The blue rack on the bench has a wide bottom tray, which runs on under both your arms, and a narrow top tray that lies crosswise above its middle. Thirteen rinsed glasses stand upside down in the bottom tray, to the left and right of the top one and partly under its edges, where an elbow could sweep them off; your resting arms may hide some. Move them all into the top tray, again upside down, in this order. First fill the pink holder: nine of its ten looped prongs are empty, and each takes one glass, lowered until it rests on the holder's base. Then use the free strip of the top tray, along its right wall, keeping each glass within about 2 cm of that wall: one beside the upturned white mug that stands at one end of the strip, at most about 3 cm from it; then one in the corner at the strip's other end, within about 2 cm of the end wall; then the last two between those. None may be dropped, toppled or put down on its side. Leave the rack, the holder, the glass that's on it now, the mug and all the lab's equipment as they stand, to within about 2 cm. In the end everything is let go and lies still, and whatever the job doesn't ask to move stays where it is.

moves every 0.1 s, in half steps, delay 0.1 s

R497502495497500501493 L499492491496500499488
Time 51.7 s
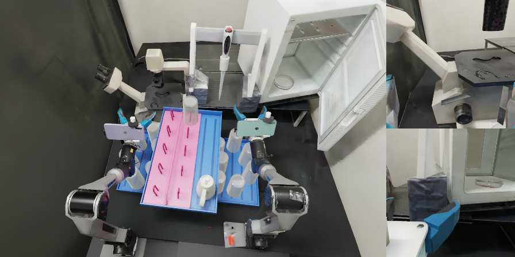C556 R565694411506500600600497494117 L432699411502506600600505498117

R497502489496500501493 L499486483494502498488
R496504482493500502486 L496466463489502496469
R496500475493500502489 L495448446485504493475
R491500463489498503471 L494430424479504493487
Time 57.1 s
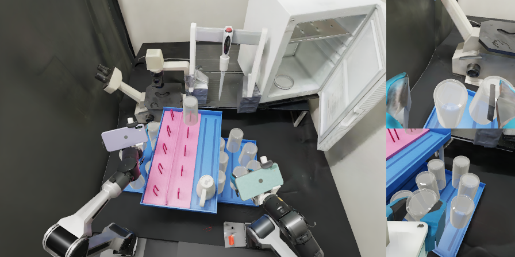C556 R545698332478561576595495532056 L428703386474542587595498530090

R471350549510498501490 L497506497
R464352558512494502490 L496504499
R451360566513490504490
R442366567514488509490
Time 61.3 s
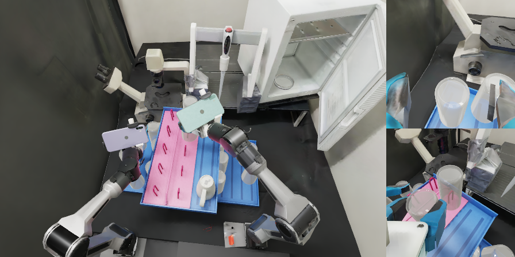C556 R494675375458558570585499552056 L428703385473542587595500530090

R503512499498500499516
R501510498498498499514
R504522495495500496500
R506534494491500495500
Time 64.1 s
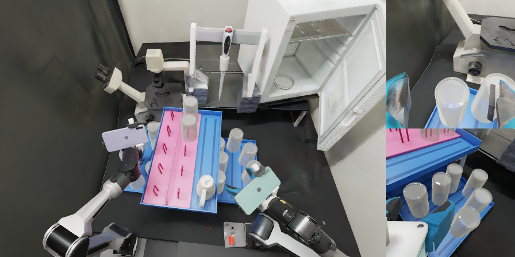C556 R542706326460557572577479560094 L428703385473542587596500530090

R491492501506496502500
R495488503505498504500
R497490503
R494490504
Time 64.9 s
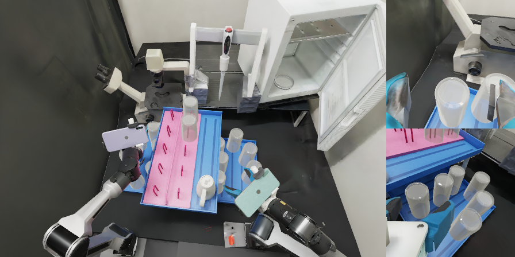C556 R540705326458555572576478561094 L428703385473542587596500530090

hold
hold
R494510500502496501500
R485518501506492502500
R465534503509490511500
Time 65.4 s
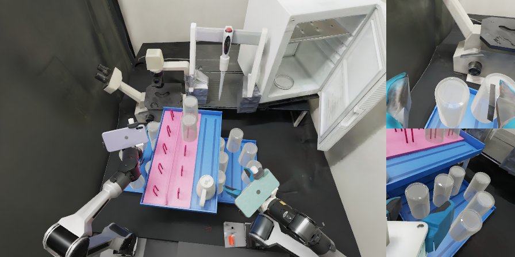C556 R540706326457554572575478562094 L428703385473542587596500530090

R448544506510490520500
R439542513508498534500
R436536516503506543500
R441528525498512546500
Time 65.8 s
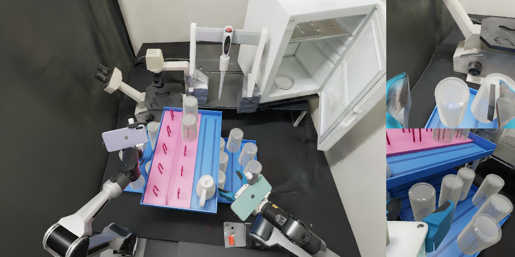C556 R531715328448544573576485563094 L428703385473542587596500530090

R450526530496514543500
R460524527497510528500
R472524528499508516500
R482518523500506506500
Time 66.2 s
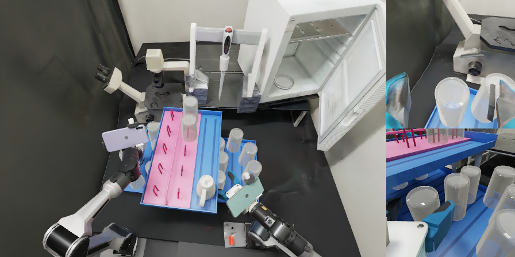C556 R524720333446536576581499558094 L428703385473542587596500530090

R488514517
R495506509499502502460
R498504506498502499460
R501502503498502499460
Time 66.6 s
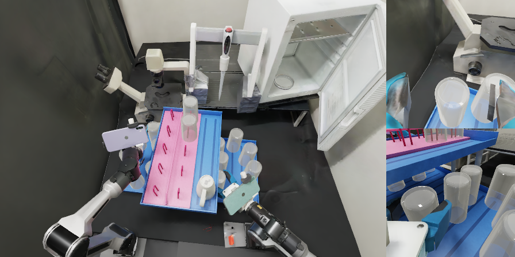C556 R522722334446535577582499558060 L428703385473542587596500530090

R501502503498502499460
R501502503497502501460
R501502503497502501460
R501502503497502501460
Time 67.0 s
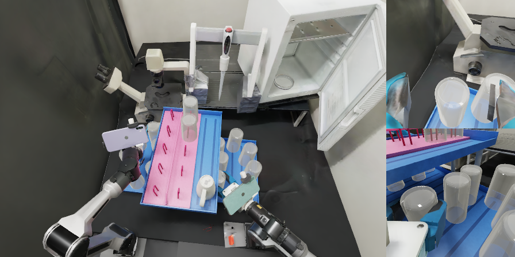C556 R522722335447535577582499557056 L428703385473542587596500530090

R502502501
hold
R494464498504498506490
R488428498509496509490
R505426497509500505490
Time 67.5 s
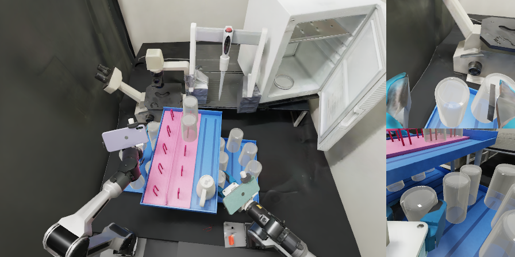C556 R523722335448536577583499556056 L428703385473542587596500530090

R520426498509502503490
R548432501509510499490
R573436503507518498490
R579418509506522500490
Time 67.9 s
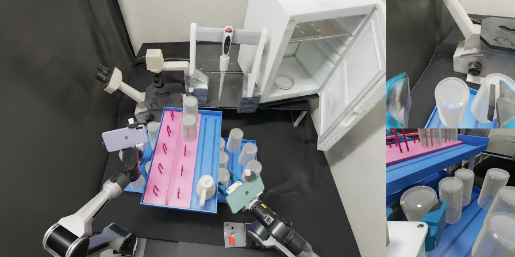C556 R530716335453537580586498552056 L428703385473542587596500530090

R572400511507524504490
R547364516511518506490
R528336518513512506490
R504320525514506503490
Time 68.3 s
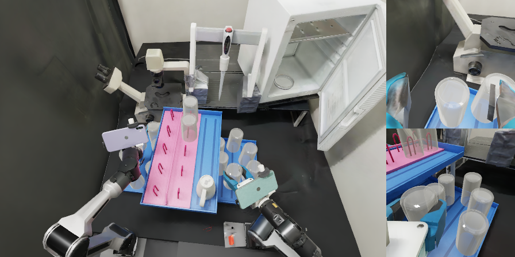C556 R539701336462538585591498541056 L428703385473542587596500530090

R492316529517500499490
R473324531518494496490
R462332532519492494490
R441354531517488499490
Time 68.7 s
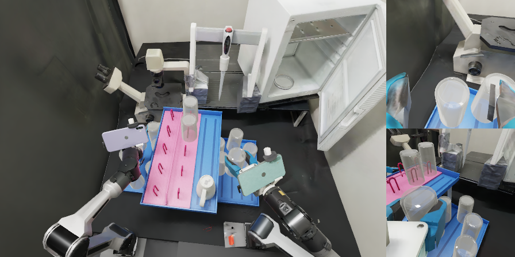C556 R536676341463535586591494541056 L428703385473542587596500530090

R429372529513486506490
R399386530508482513490
R374386532507478517490
R349392530508474520490
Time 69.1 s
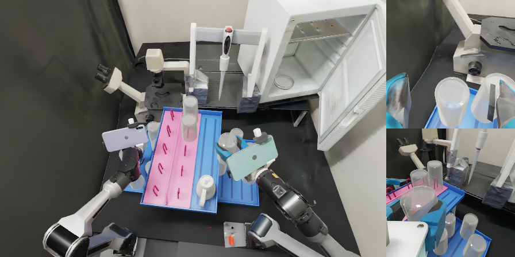C556 R523663348458535584588494547056 L428703385473542587596500530090

R339396529508472520490
R353418525508474515490
R370434522507478511490
R403458514506482506490
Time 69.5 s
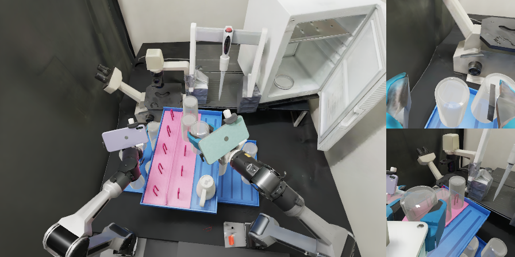C556 R498658354447537577582499557056 L428703385473542587596500530090

R431464504506486506490
R461458498508490507490
R479452493509494509490
R488444492511494510490
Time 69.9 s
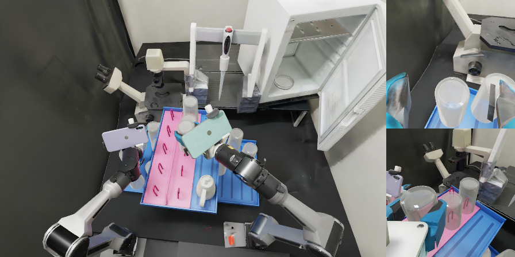C556 R491661356445540574580499560056 L428703385473542587596500530090

R492444491511494510490
R494444494511496510490
R492446493511496510490
R496454494509496509490
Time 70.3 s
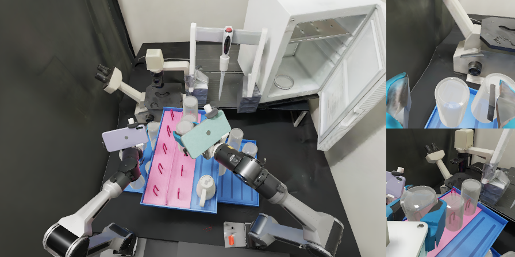C556 R490658355444538574579500561056 L428703385473542587596500530090

R499466496508498507490
R501480496505498504490
R501490496
R503496499
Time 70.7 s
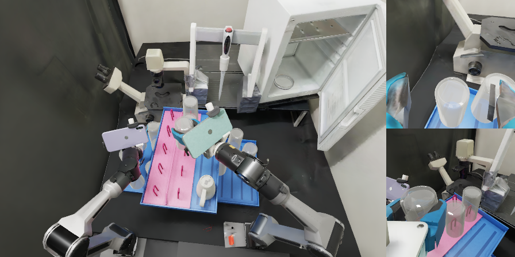C556 R489654355442533574579500562056 L428703385473542587596500530090

hold
hold
hold
hold
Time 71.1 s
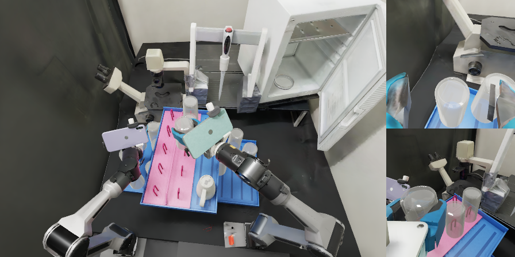C556 R489654355441533574578500562056 L428703385473542587596500530090

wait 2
R501516503499502497490
R501530503497502497490
R501562504496500494490
R501592504496500494490
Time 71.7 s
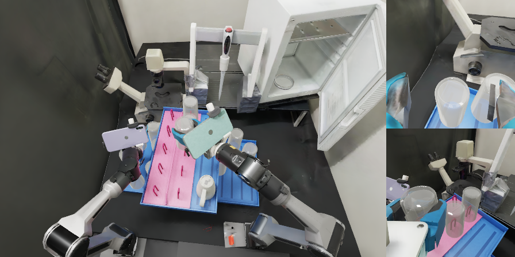C556 R489656355441534574578500562056 L428703385473542587596500530090

R499602504496498494490
R500600506
R502576507
R503558505500500500490
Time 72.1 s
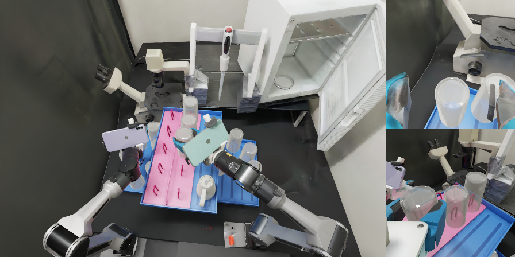C556 R489672354441537572577499564056 L428703385473542587596500530090

R504544506
R504536506498500499490
R504528506498500499516
R505520504499502497516
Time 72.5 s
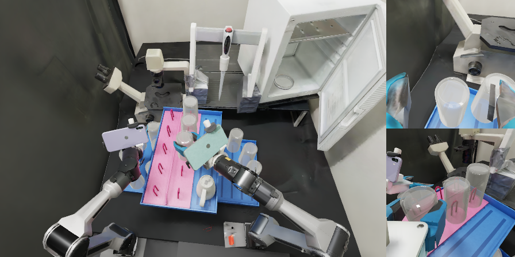C556 R489676355440536572577500564057 L428703385473542587596500530090

R504516501499502497514
R508528503496502494500
R509538503492502491500
R508538503492502491500
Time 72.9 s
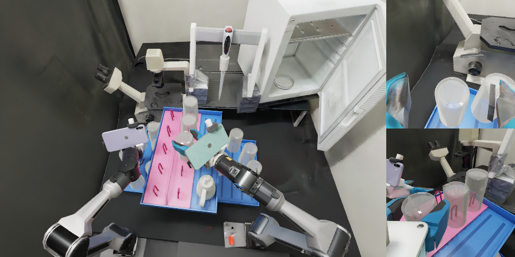C556 R488673355439532572576499565070 L428703385473542587596500530090

R508536503492504493500
R509534503494504494500
R508530503494502494500
R508520494496500494500
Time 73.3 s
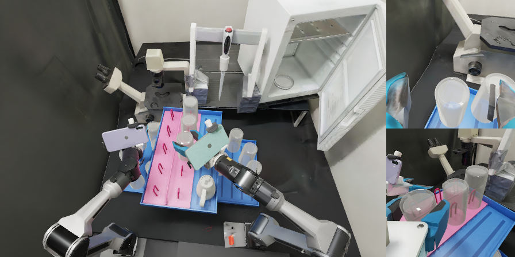C556 R489676355441535572577500564070 L428703385473542587596500530090

R511510487
R520504477
R526496466
R540490456
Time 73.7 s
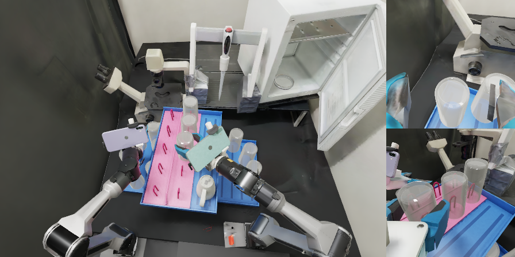C556 R492678352441538572577499564070 L428703385473542587596500530090

R550488451499500504500
R578492454494510506506
R599496455491516509506
R624510470487528508507
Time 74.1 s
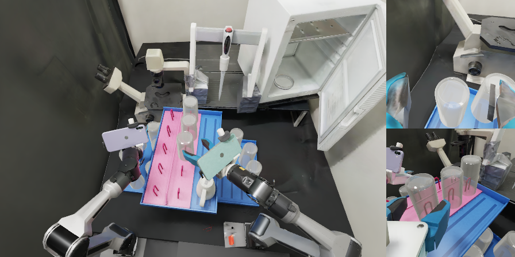C556 R503676345443538573580503561076 L428703385473542587596500530090

R637520480487534506500
R644544480489534496500
R645564475494530487500
R630588465494522481500
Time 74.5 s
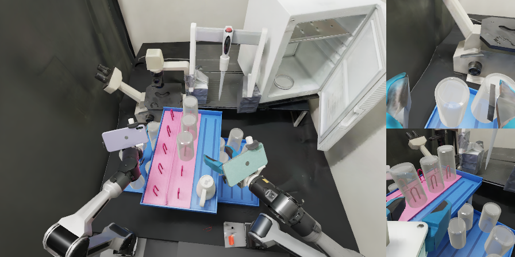C556 R525681340456541579589507546080 L428703385473542587596500530090

R614602460492516479500
R582618458490510480500
R555630455486504485500
R518640460483496488500
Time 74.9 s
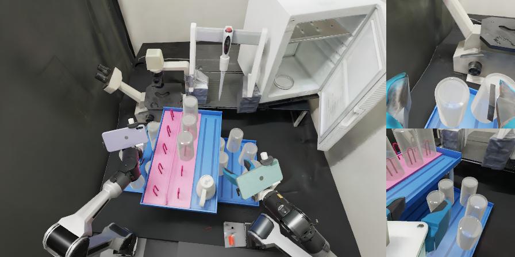C556 R541700333467550580592499539080 L428703385473542587596500530090

R492646461482492492500
R477636469483488494500
R466620476488486498500
R468582487493490502500
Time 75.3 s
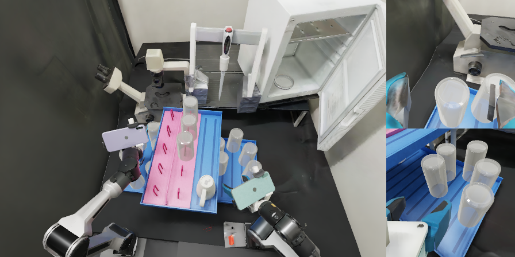C556 R540725327467562571590498543080 L428703385473542587596500530090

R473552493497492503500
R479518499501494504500
R486500504503496503500
R490492505505498504500
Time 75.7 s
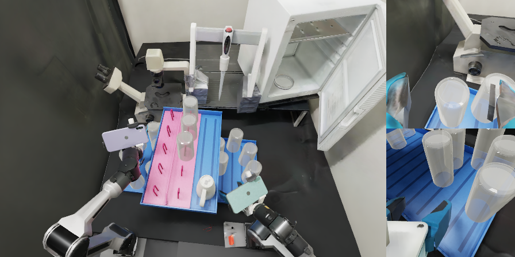C556 R537733325464564568588500547080 L428703385473542587596500530090

R494490504505500504500
R494492504
R495492503
R495494503
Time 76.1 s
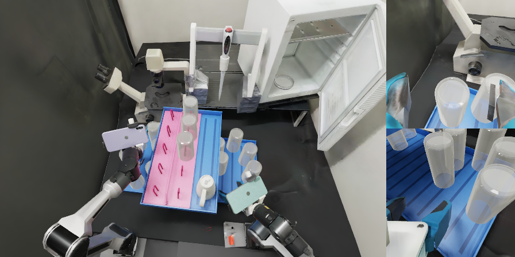C556 R537732326464563569588500547080 L428703385473542587596500530090

R497496501
hold
hold
hold
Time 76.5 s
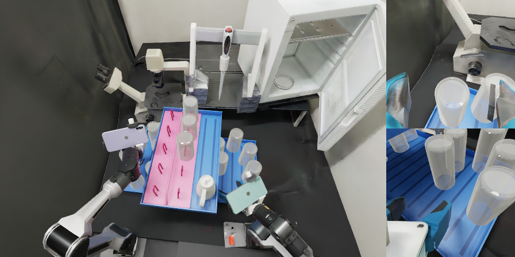C556 R536731326463562569588500547080 L428703385473542587596500530090

hold
L502500501499504497500
L502502501500506494500
L502500501499514489500
L505498497501518484500
